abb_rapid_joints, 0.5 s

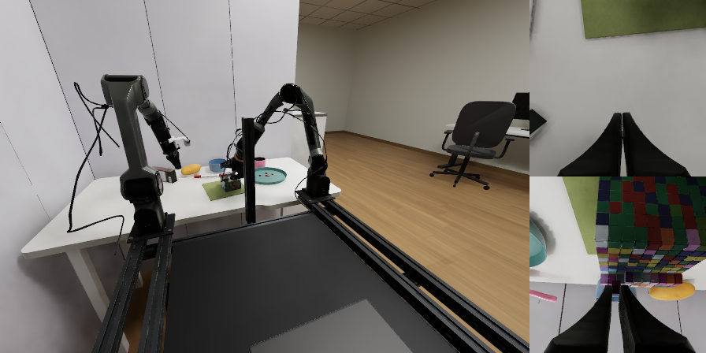R joints 64 108 -48 -84 39 -52, 284 -31 91, 70 8 -71, -12 99 -1, 6. L joints -4 101 -65 -16 60 89, 313 219 135, 0 -25 -97, -100 -6 2, 0. Camera -613 165 442, 85 -34 -39, -37 -93 0
T_ROB_R: MoveAbsJ [64.2,108.2,-48.1,-84.4,38.9,-52.2], vmax, fine, tool0;
T_ROB_R: g_MoveTo 6.2;
T_ROB_L: MoveAbsJ [-3.8,101.1,-65.1,-15.9,59.9,89.0], vmax, fine, tool0;
T_ROB_L: g_MoveTo 0.0;

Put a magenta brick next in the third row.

T_ROB_R: MoveAbsJ [63.7,109.9,-48.4,-87.0,38.8,-49.3], vmax, fine, tool0;
T_ROB_R: g_MoveTo 2.4;
